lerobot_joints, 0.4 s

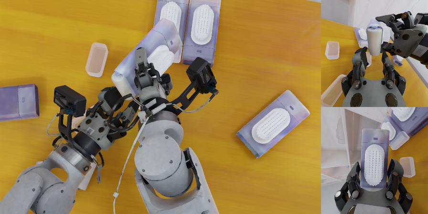R joints -75 -101 54 -92 -21 41 -4, 497 93 157, 85 32 -42, -26 -43 -86, 82. L joints 102 -75 -75 -105 54 -8 0, 424 121 131, 90 -42 -11, -33 -82 48, 40. Camera 215 5 996, 23 5 -97, 22 -98 0
{"right_j1.pos": -75.0, "right_j2.pos": -101.0, "right_j3.pos": 54.0, "right_j4.pos": -91.9, "right_j5.pos": -21.0, "right_j6.pos": 40.8, "right_j7.pos": -4.2, "right_grip.pos": 68, "left_j1.pos": 102.3, "left_j2.pos": -75.5, "left_j3.pos": -74.6, "left_j4.pos": -105.3, "left_j5.pos": 53.8, "left_j6.pos": -8.4, "left_j7.pos": 0.2, "left_grip.pos": 33}

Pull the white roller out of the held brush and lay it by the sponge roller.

{"right_j1.pos": -75.0, "right_j2.pos": -101.0, "right_j3.pos": 54.0, "right_j4.pos": -91.9, "right_j5.pos": -21.0, "right_j6.pos": 40.8, "right_j7.pos": -4.3, "right_grip.pos": 35, "left_j1.pos": 102.6, "left_j2.pos": -75.4, "left_j3.pos": -74.8, "left_j4.pos": -105.6, "left_j5.pos": 53.6, "left_j6.pos": -8.4, "left_j7.pos": 0.1, "left_grip.pos": 22}
